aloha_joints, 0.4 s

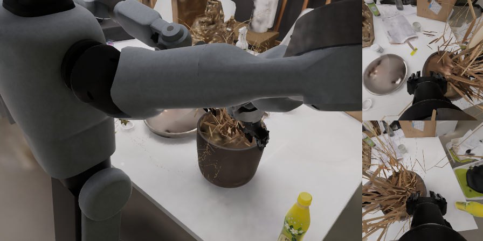R joints -113 -28 52 128 143 -6 42, 419 -272 196, 44 5 -90, -14 -98 -12, 40. L joints -15 -65 67 -110 -146 3 -73, 447 -61 197, 40 -17 -90, -14 -98 12, 41. Camera -234 -636 806, 55 59 -59, 73 -68 0
[-0.269, -1.133, 1.168, -1.912, -2.554, 0.056, -1.273, 0.40, -1.974, -0.489, 0.907, 2.232, 2.502, -0.104, 0.726, 0.40]

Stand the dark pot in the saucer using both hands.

[-0.280, -1.145, 1.198, -1.889, -2.556, 0.047, -1.251, 0.35, -2.011, -0.508, 0.917, 2.212, 2.492, -0.087, 0.706, 0.35]
